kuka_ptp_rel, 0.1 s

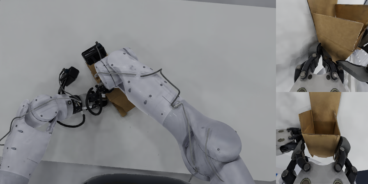R joints -26 -102 14 -40 -31 14 72, 419 98 64, 1 10 -100, 59 -80 -7, 95. L joints 80 -71 -75 -78 13 7 -53, 386 124 15, 33 -69 -64, 28 -57 77, 0. Camera 214 1 1211, 16 1 -99, 7 -100 0

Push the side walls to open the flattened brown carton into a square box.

R: PTP_REL {A1 0.00, A2 -0.07, A3 -0.04, A4 0.08, A5 0.00, A6 -0.03, A7 0.00}
R: GRIP(94.3)
